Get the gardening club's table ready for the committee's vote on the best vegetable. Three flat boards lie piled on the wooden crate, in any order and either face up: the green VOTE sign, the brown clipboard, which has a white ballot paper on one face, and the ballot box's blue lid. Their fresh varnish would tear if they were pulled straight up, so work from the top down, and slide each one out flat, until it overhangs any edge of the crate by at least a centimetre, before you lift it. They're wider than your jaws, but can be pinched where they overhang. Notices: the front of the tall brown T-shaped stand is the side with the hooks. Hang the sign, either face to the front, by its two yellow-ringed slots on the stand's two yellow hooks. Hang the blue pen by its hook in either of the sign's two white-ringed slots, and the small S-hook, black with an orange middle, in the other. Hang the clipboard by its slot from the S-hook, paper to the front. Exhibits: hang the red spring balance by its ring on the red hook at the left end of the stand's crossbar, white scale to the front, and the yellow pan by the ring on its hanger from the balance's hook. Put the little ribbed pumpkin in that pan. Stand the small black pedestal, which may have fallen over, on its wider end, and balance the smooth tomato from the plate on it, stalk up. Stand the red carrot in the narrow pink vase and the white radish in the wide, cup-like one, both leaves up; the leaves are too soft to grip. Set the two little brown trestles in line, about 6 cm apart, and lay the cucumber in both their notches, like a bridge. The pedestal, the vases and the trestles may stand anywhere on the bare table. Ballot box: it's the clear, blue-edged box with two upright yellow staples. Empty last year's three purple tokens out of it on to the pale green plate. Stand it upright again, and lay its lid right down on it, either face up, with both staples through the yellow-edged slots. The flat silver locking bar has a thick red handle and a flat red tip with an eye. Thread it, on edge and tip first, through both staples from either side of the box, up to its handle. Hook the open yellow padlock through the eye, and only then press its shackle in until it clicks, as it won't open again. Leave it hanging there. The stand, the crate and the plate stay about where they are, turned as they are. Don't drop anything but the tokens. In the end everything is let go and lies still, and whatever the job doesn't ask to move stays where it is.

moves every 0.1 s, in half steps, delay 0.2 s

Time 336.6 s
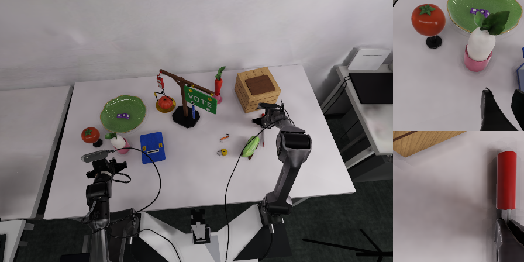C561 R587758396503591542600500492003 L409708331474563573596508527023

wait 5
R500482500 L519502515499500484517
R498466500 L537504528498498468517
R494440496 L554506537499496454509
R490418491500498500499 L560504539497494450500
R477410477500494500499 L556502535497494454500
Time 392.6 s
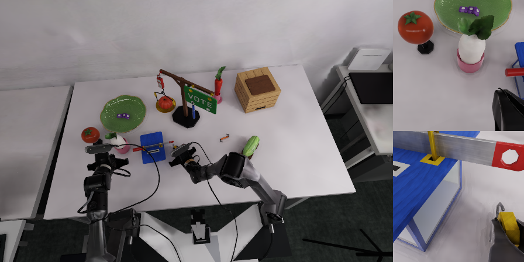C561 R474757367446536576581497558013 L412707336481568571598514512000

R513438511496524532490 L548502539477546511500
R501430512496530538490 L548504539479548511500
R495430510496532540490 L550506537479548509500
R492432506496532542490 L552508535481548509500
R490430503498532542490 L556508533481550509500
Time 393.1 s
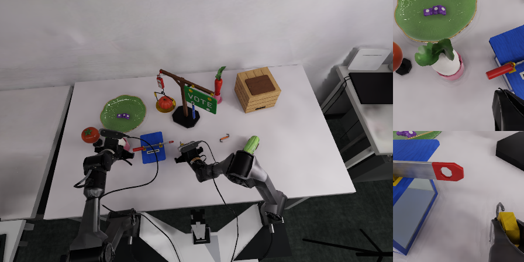C561 R481754367453537580588511546013 L419706346497577563595521479000

R490430501498532542490 L556512533481550509500
R482436501500526536490 L558512533484550507500
R474444501502522528490 L558516531484550505500
R466452500505514518490 L560520531486550505500
R462458500509508513490 L562522531486552505500
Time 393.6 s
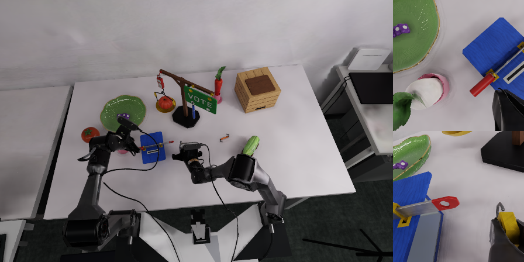C561 R480749365462536585591533526013 L428709355511585551581522446000

R474466503510504507490 L564528532486552503500
R484472505510502503490 L566530532486552503500
R492472508512502503490 L568538532486552501500
R494474508512502503490 L570542532488552501500
R492474508510502503490 L570550530488550501500
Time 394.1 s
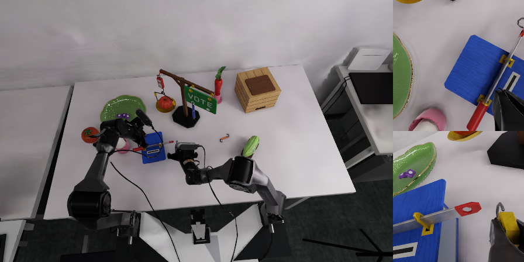C561 R475747363464535586590539522013 L439714364524590537557517420000

R492474508510502503490 L567550526490546499500
R494476508510502503490 L555542519492536500500
R498484504506502500490 L545536513492528498500
R500492502 L538530508494524498500
L532526504496520498500
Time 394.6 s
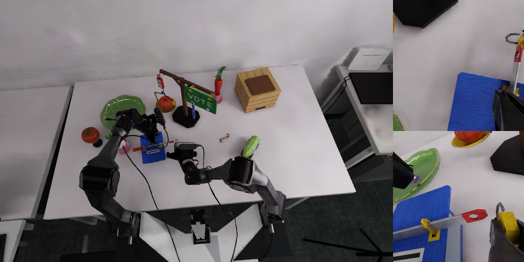C561 R474744364464532588589539523013 L451724372532592522531512406000

L528522502496518500500
L524516501496514500500
L522512501496512498500
L520510499498510498500
L520510497498510498500
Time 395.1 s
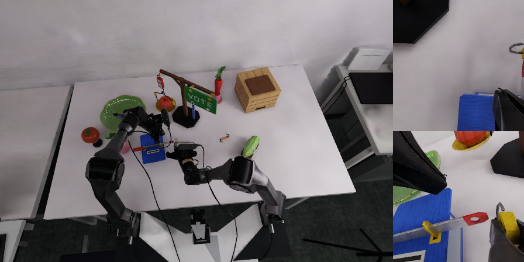C561 R474744364464531588590538523013 L455730375534593517521510403000

L520510497498510498500
L518510497496510498500
L514504497498508498500
L512500495
L510498495
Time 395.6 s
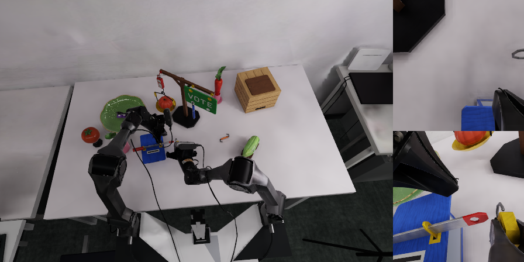C561 R474744364464531588590538523013 L457732376535593514516509402000

L510498493
L508498492
L508496492
L508498492
L504498496
L502498496
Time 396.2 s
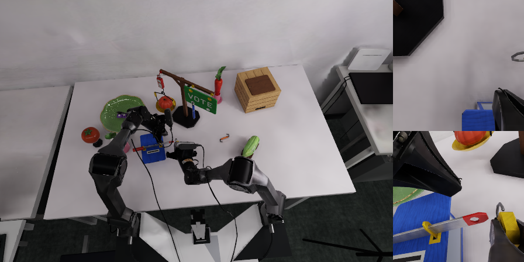C561 R474744364464531588590538523013 L458733376536592514515509402000

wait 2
R496500500
R494502500
R490502497
R490504497
R488506497
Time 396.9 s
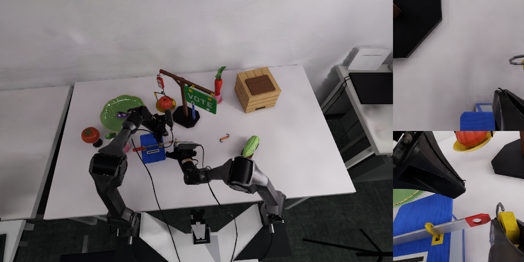C561 R474743365464531588589538523013 L458733376536592513515508401000

R490506497
R494508498
R496510498
R500510498
R500510500
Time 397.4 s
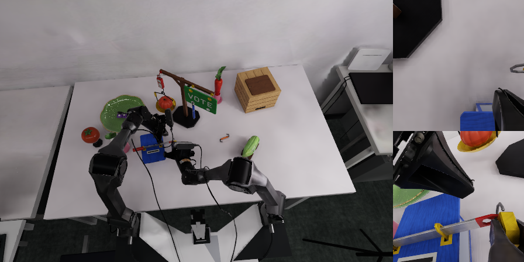C561 R472742364464530588589539523013 L458732376536592513514509401000

R500510500
R500508500
R500508500
R500504500
hold
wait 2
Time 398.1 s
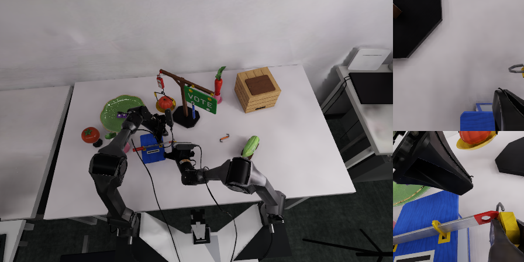C561 R472743364464531588590538523013 L458732376536592513514509401000

R496500498
R492502498
R488502495
R486500495
R486500495
R488500495
R488500495
R486498495
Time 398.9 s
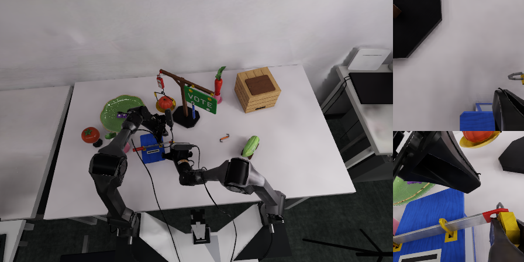C561 R469743364464531588590538523013 L458732376536592513514508401000

R490498497
R496498498
hold
hold
R500500498
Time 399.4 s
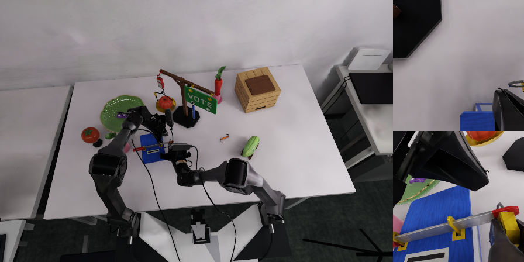C561 R467743363464531588590538523013 L458732376536592513514508401000

R502498494
R502498492
R502498492
R504498494
R506498496
R506498498
R506496500
R506496500
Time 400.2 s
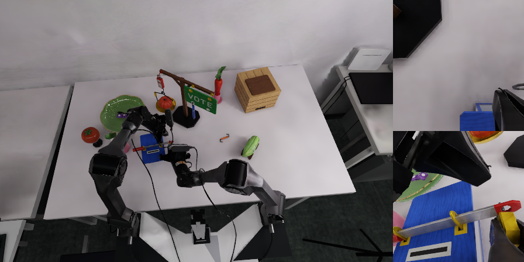C561 R467744362464531588589538523013 L458732376536592513514508401000

R506496500
R506496500
R504494502
R502494502
R500494502
R500496500
hold
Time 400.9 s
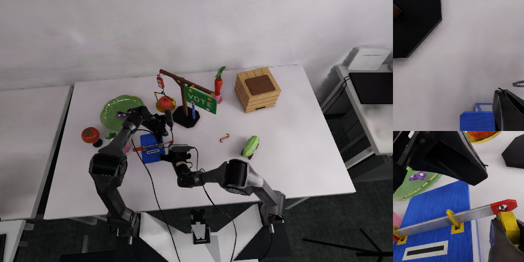C561 R468744362464531588590538523013 L458732376536592513514508401000

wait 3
L504512498498500502500
L506522496498500504500
L510532497
L510538497498500506500
L510542501500498508500
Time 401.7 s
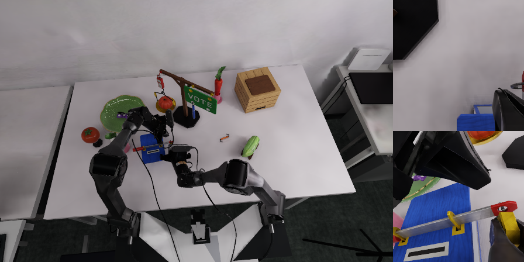C561 R468743362464531588590538523013 L459733375536593512513508401000

L508540500500498508500
L506534502500498506500
L502524504
L498516506
L498510504
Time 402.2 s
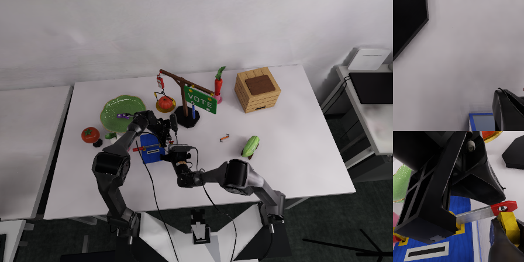C561 R468743362464531588590538523013 L462739373533594511513507401000

L500508500
L500510498
L500508496
L500506498
L500504496
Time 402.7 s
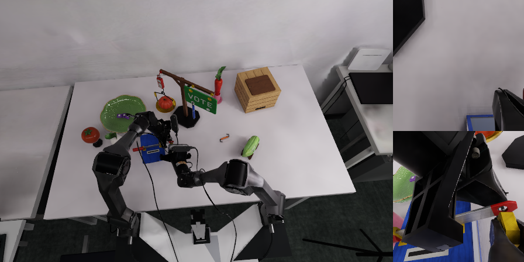C561 R468743362464531588590538523013 L462740372533594510513506401000

L500502494
L500502494
L500502494
L500502494
L500502496
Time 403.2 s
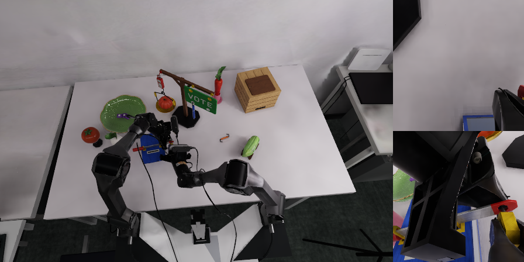C561 R468744361464531588590538523013 L462740371533594510513506401000

hold
hold
hold
hold
hold
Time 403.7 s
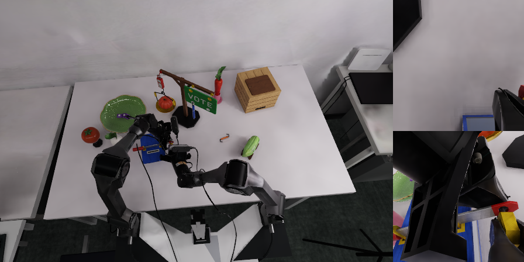C561 R468744361464531588590538523013 L462740371533594512513508401000

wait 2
R500500504
R500500508
R497500510
R497500512
R497500512
R499500510
R499500510
R499500510
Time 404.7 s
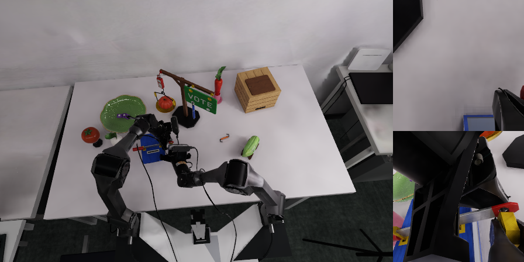C561 R467744362464531588590538523013 L462740371532594513514509401000

R498500508
R500500508 L500502496
R500500506 L500502496
R500500504 L502502494
L502502494
L502502494
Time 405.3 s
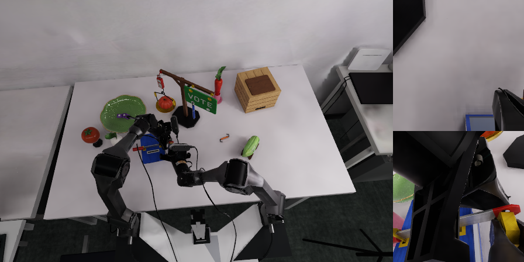C561 R467744362464532588589539523013 L462740372532594513514509401000

L502502494
L502500494
L502500494
L502500494
L502500494
L502500496
L502500496
R502498496 L498500504
R502498492502500502490 L493502514
R502498492 L489488517498500498500
R502498492 L485478521502498496500
R504500492 L483474523504498496500
R504502492 L483474525506498496500
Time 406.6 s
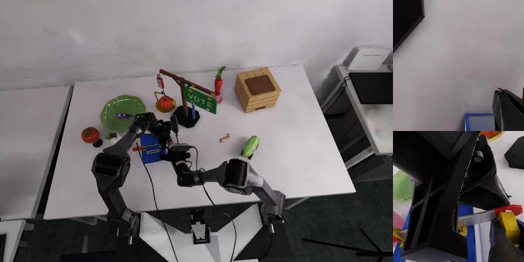C561 R467743362463531588589538524013 L462739372532594511514506401000

R504504492 L482472527508498496500
R502504492 L482472531510498499500
R500502492 L482472535512498499500
R496500492 L480470539516496499500
R496502492 L480468545518496497500
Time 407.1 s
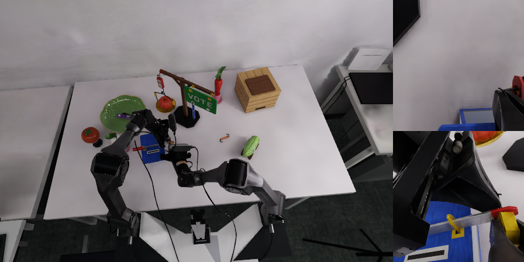C561 R468743363464530589589538523013 L461736370535594505513501401000

R496502494 L479470549520494497500
R496502496 L481472549520494499500
R496500496 L483478547520494499500
R496500496 L483480545520494501500
R496502496 L483480545520494501500
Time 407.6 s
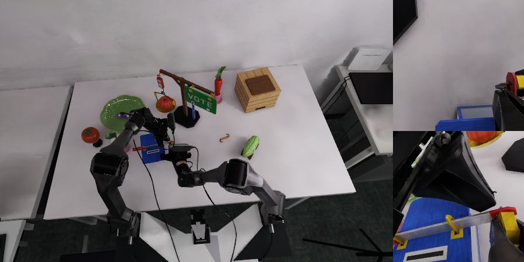C561 R468743363464529589589538523013 L460735370536593504512499401000

R498502496 L483480545520494501500
L486484539518496501500
L490490530514496501500
L493496518508498500500
L498498508
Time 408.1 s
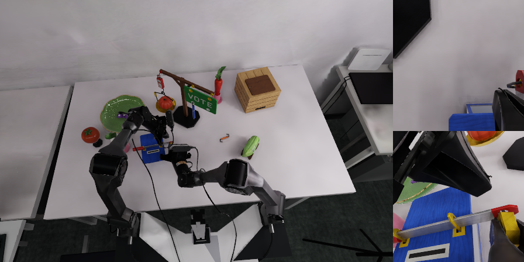C561 R468743362464530588589539523013 L459733373536593508514504401000

hold
hold
hold
hold
R500500500500500500516
R500500500500500500516
